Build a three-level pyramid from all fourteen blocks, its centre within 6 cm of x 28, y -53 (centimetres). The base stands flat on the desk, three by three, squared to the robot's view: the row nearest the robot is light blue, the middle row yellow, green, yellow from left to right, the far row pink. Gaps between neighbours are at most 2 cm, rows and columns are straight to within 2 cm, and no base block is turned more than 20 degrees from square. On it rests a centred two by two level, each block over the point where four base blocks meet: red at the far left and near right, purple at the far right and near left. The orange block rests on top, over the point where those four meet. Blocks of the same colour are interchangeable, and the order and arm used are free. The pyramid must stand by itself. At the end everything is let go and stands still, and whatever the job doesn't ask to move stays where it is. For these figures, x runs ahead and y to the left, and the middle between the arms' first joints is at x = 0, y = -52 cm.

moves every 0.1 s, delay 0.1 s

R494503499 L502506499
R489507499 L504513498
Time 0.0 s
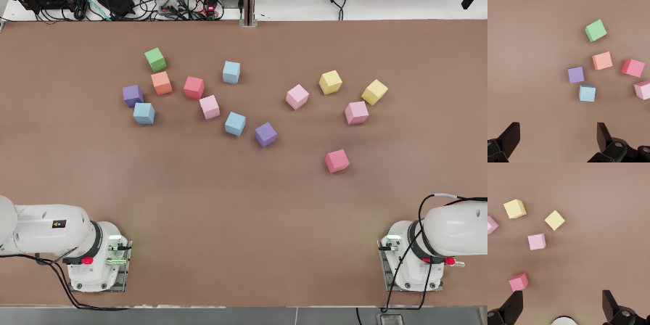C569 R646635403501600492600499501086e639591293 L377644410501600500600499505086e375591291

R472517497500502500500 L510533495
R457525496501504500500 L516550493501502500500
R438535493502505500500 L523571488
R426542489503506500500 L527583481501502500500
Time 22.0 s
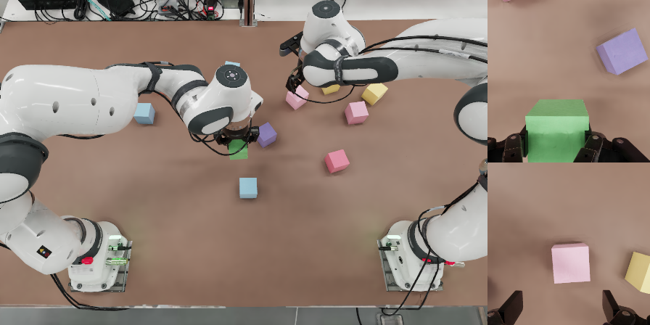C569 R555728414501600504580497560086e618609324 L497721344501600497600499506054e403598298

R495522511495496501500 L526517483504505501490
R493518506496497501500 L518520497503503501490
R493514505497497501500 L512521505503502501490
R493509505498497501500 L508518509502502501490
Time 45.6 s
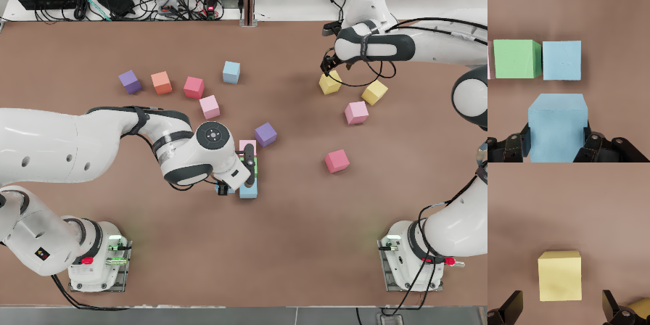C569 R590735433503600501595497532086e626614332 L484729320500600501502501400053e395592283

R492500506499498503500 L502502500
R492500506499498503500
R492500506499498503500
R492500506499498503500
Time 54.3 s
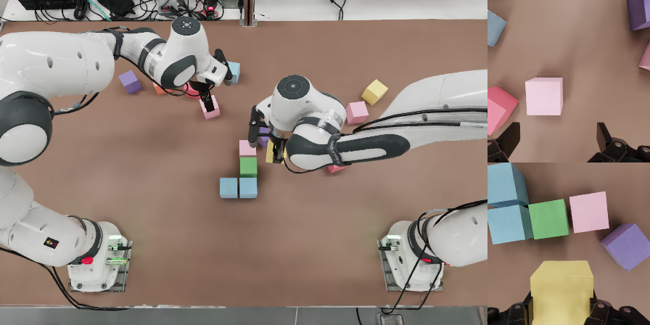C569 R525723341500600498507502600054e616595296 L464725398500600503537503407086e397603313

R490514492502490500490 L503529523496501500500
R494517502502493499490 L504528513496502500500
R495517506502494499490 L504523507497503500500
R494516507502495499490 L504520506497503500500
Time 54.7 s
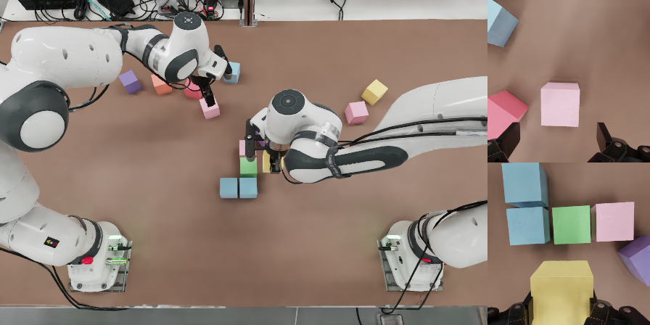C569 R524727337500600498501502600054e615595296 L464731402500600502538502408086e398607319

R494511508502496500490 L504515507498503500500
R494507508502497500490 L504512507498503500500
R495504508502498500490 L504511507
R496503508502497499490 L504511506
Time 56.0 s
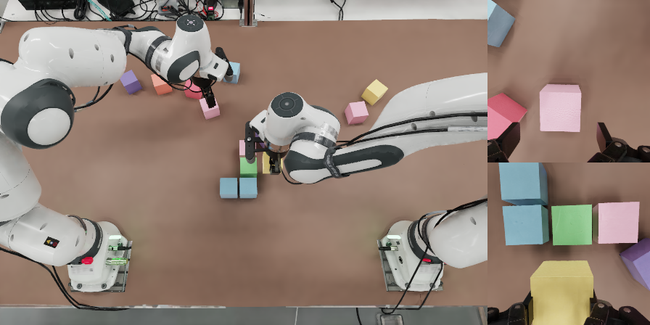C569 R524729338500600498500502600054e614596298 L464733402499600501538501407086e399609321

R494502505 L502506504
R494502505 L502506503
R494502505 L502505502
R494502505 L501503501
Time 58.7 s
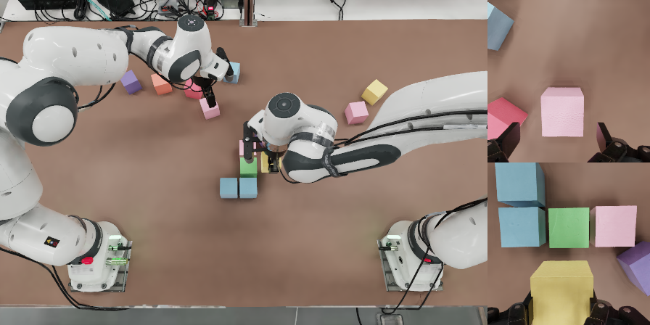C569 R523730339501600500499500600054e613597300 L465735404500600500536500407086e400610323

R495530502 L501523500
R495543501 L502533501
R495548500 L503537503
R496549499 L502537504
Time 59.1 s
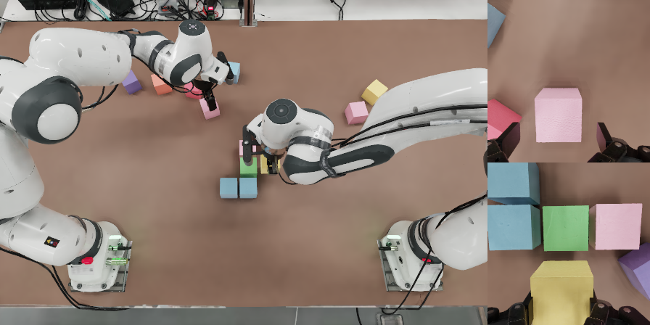C569 R522739339501600501498499600054e609601304 L465742402500600498536498407086e400613325

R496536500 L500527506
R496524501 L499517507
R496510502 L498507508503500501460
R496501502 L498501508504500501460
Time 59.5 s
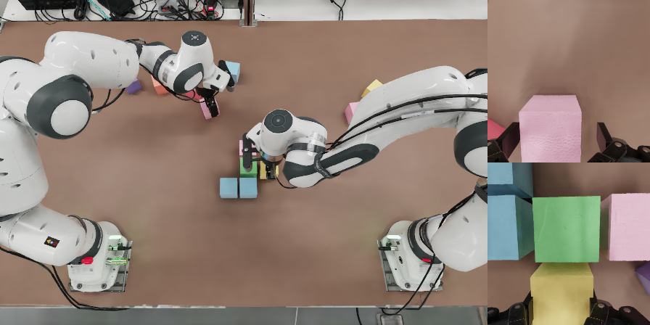C569 R522750339501600499499501600054e605605311 L466750402501600497536496407085e402616328

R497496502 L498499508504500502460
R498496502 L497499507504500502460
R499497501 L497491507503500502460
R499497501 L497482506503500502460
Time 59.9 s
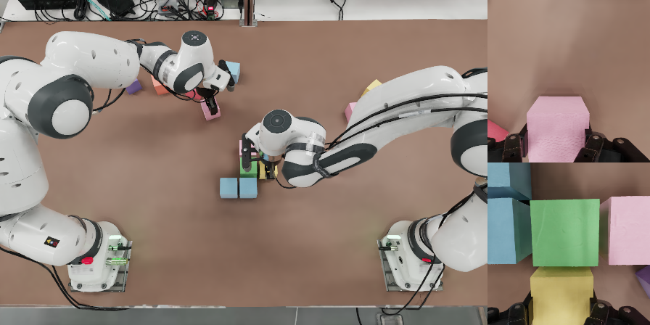C569 R521750339501600499499501600054e605606311 L466750402502600497536497407055e402616328

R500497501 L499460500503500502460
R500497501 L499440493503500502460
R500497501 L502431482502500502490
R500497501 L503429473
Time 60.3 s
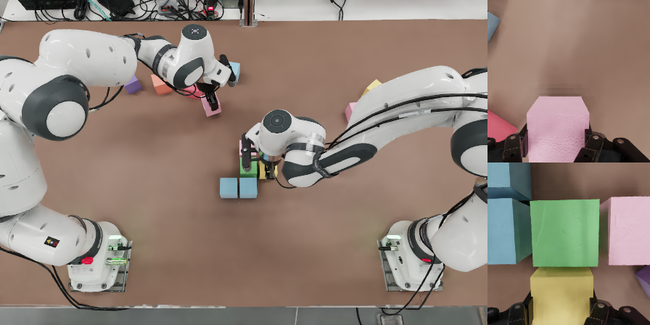C569 R521750339501600499498501600054e605606311 L468739403501600499536498407055e401613325

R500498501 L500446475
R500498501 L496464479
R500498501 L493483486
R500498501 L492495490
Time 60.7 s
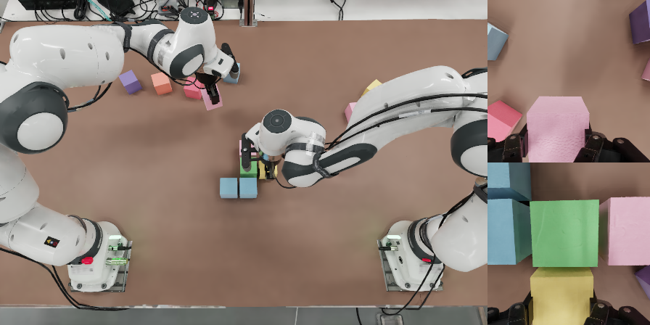C569 R521750339501600499499501600054e605606311 L470724399501600500534499406055e398606318

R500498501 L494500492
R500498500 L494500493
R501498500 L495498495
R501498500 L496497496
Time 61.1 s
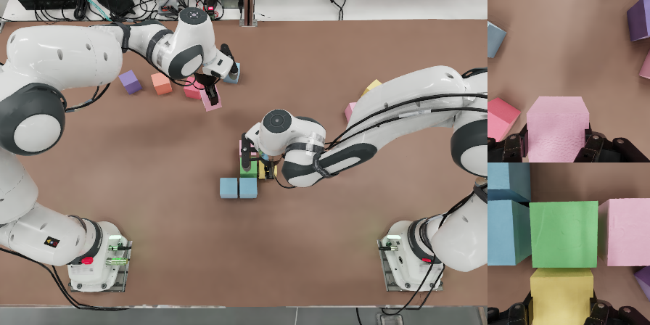C569 R521750339501600499499501600054e605606311 L469725398501600499534499406055e398606317

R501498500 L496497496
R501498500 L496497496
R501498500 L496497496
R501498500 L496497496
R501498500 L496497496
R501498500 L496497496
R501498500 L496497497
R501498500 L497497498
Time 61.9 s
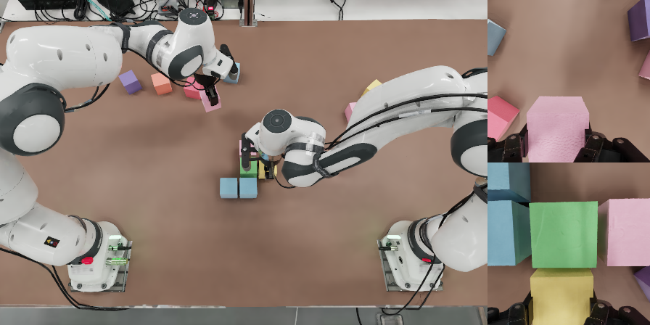C569 R521750339501600499499501600054e605606311 L469725397500600499536499407055e398605316

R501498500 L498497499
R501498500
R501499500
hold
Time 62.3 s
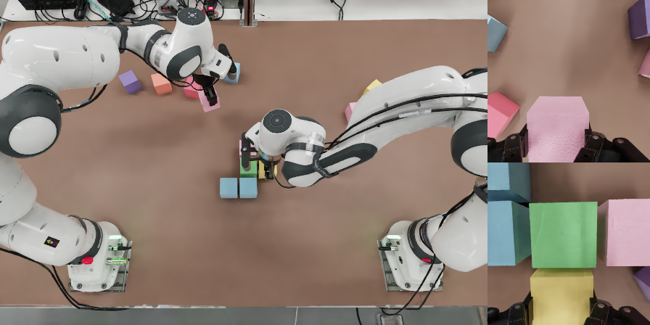C569 R521749340500600499499501600054e605606311 L468724397500600499537499407055e398604315

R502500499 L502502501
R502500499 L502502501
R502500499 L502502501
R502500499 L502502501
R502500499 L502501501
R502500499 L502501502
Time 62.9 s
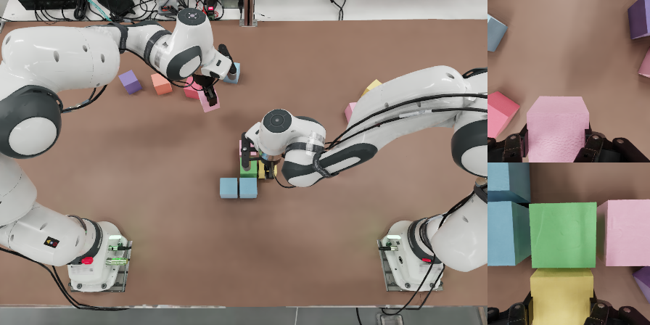C569 R521749340500600499499501600054e605606311 L468724396500600500537500407055e398604315

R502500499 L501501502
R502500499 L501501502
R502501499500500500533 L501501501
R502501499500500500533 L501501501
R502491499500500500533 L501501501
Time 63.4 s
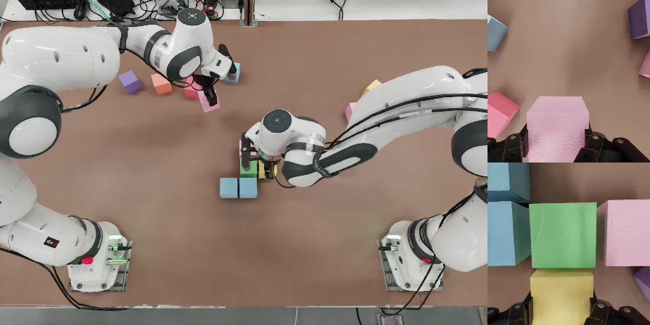C569 R521749340500600500499501600061e605605311 L468724396500600500537500407055e398604315

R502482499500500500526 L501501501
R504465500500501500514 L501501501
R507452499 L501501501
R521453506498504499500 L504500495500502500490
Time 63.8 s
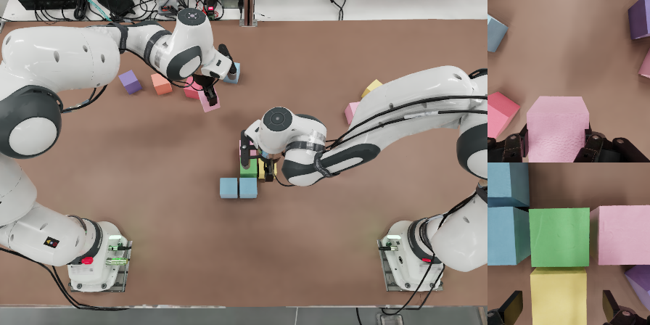C569 R520743341500600502500498600086e608603307 L468724397500600500537500407055e398604315

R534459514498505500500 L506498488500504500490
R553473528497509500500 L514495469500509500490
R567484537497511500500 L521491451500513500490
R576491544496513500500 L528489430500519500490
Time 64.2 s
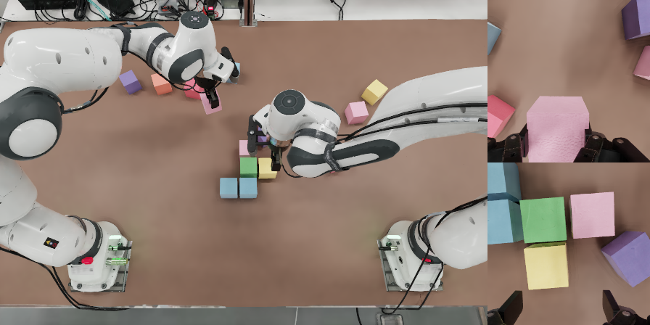C569 R531732349500600503508497600086e615597300 L472724391500600499532499405055e398603312

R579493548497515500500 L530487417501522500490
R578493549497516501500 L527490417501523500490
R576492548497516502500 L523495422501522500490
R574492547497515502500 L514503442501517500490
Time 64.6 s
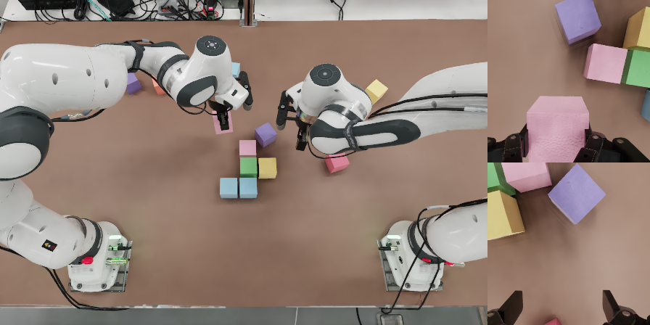C569 R555730366502600502525498597086e622594297 L483723366500600499513499401054e399599305

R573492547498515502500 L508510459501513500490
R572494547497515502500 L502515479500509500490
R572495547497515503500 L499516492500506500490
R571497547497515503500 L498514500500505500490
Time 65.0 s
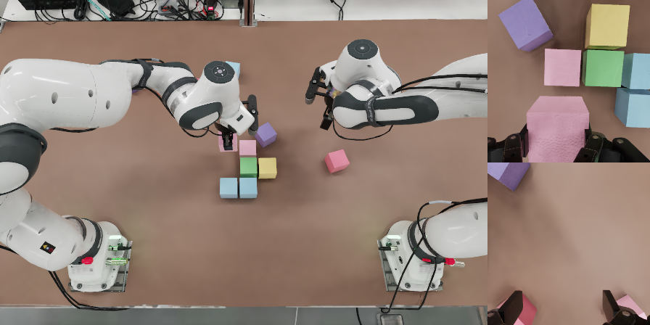C569 R579728383503600503541496591086e627593297 L486726355500600499505499400054e400598301

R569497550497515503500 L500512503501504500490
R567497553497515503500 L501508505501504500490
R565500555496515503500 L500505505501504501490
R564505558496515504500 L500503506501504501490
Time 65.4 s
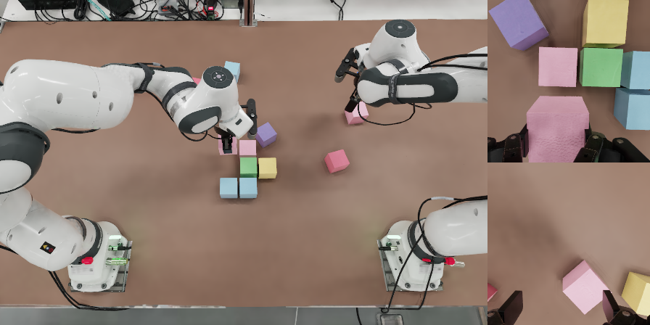C569 R604724397503600504557495582086e632593301 L486729355501600499505499400054e400598301

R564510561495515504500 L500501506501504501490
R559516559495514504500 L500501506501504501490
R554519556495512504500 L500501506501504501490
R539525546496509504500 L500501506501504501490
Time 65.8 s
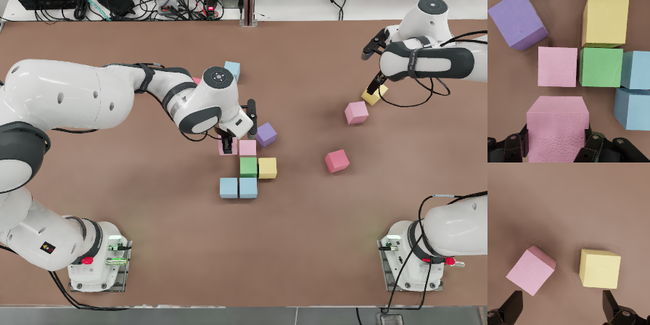C569 R625724413504600503570495571086e636596308 L486729354501600499505499400054e400598302

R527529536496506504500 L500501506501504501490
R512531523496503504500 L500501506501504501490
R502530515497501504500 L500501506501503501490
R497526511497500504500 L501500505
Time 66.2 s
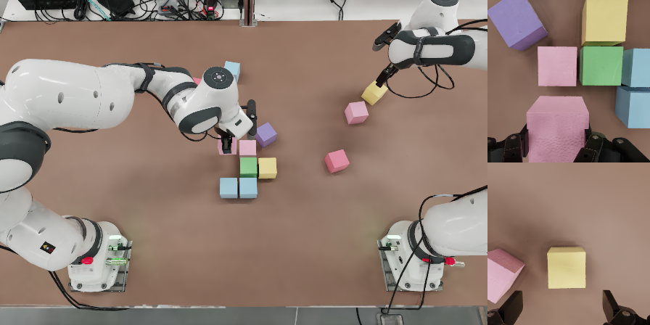C569 R633730419503600501574497567086e638600316 L485729355500600499502499400054e400599302

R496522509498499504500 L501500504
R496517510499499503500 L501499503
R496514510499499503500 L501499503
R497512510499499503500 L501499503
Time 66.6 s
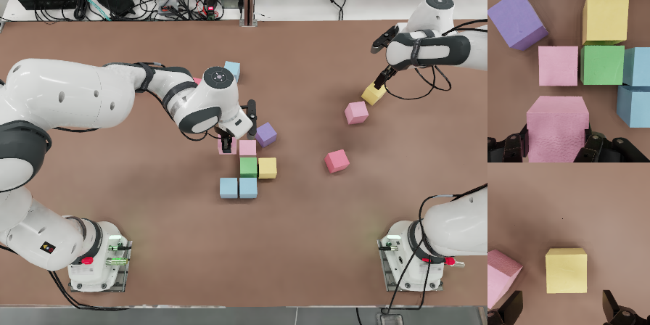C569 R633732419503600500574498567086e639601319 L485729355500600499501499400054e400599302

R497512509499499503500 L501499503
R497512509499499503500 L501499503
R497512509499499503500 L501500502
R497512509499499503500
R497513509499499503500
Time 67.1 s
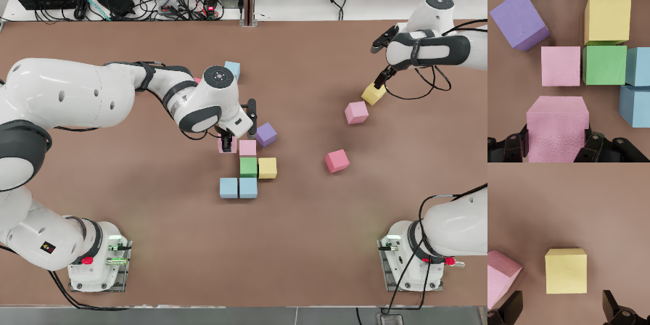C569 R633732420503600500574498567086e639602319 L485729356500600500501500400054e400599302

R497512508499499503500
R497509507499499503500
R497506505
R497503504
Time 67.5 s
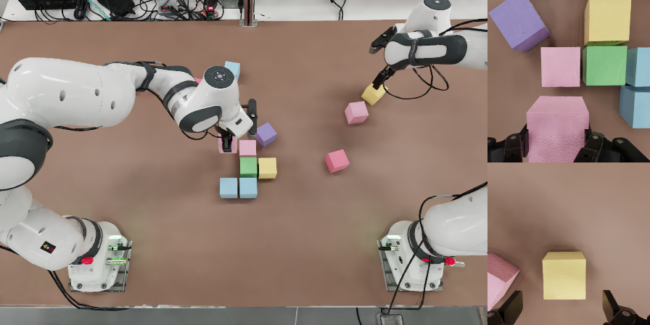C569 R633735421502600500574498567086e639603321 L486729356500600500501500400054e400599303

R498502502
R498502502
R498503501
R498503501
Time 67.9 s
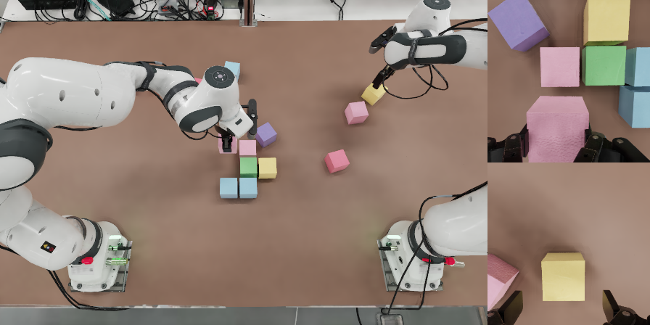C569 R633734421502600500574498567086e639603321 L485729356500600500501500400054e400599303

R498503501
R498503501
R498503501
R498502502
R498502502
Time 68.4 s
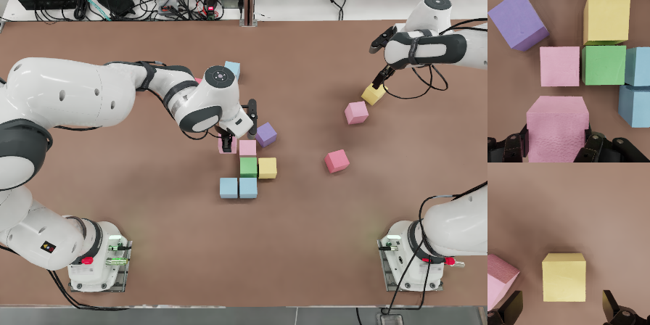C569 R633735421501600500574500568086e639603322 L485729356500600500501500400054e400599303

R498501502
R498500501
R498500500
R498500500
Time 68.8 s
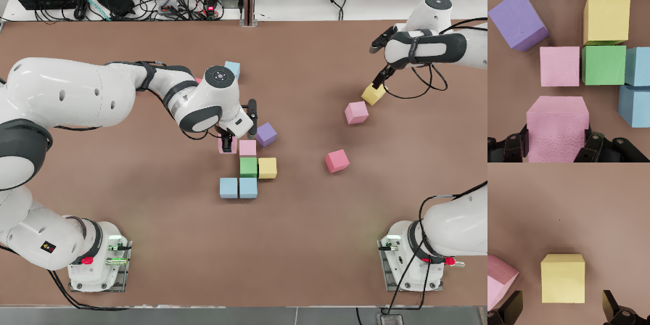C569 R633735422501600500574500568086e639604322 L485729356500600500501500400054e400599303

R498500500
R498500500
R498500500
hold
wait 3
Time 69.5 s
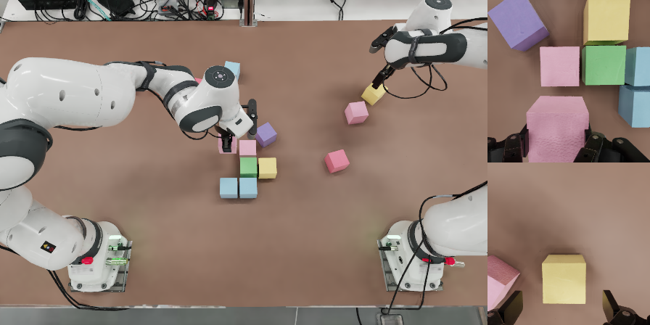C569 R632735422500600499574500568086e639604322 L485729356499600500500500400054e401599303

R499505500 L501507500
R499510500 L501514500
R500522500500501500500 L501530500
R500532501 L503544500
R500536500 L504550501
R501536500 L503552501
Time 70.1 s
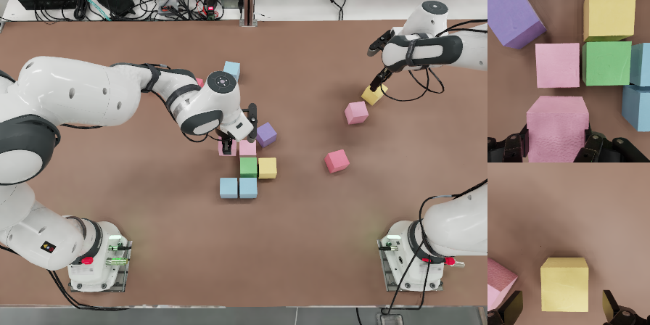C569 R632742422499600499574501568086e640606325 L485738356498600499500499400054e403602307

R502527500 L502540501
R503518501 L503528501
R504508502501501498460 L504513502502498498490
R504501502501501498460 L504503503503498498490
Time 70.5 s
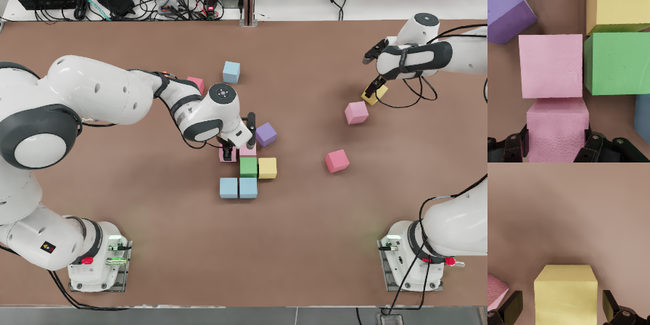C569 R631750421498600498574502568086e640610329 L485749355499600497500497400054e406607313

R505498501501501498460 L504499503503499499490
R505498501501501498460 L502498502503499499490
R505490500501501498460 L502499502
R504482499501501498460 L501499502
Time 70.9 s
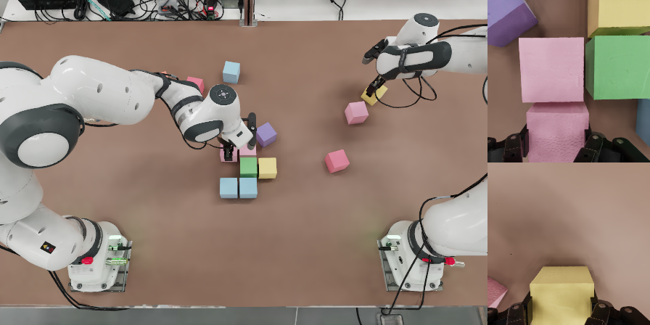C569 R631750422498600499574502568055e640610330 L486749356499600498500498400054e406607314

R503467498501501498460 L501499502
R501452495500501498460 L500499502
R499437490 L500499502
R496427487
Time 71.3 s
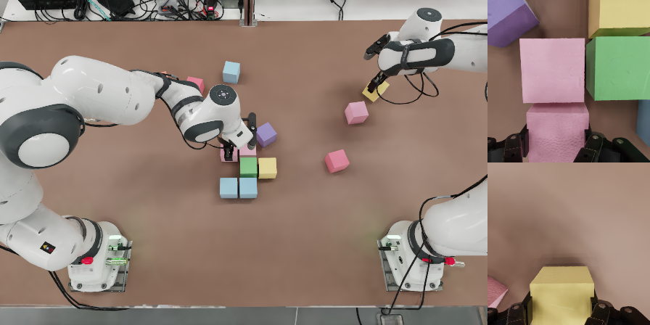C569 R631742424499600500574501568055e640607326 L486749356499600498500498400054e407607314

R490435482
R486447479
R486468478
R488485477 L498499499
